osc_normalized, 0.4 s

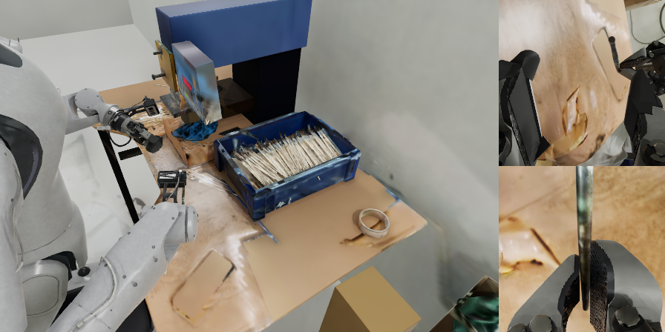R 307 -137 87, 22 66 -72, 93 -37 -5, 5. L 321 125 164, 58 -75 -31, -17 -48 86, 43. Camera 212 -709 751, 35 67 -66, 88 -47 0

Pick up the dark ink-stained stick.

[0.017, 0.143, 0.033, 0.033, -0.041, 0.143, 1.00, 0.017, -0.108, -0.011, -0.055, 0.041, -0.021, 0.30]
